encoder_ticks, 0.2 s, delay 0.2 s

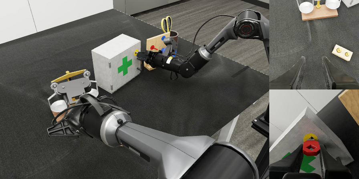R joints 30 119 -59 19 -55 33, 515 -133 136, 97 20 -11, 6 -70 -71, 29. L joints 9 61 -39 -24 36 37, 288 295 199, 61 -19 -77, -29 -96 0, 29. Camera -143 470 685, 59 -50 -64, -65 -76 -1
2392,3406,1382,2269,1427,2421,29,2148,2740,1605,1776,2453,2464,29

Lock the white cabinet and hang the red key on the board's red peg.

2399,3406,1384,2298,1427,2168,18,2148,2740,1605,1776,2453,2464,30
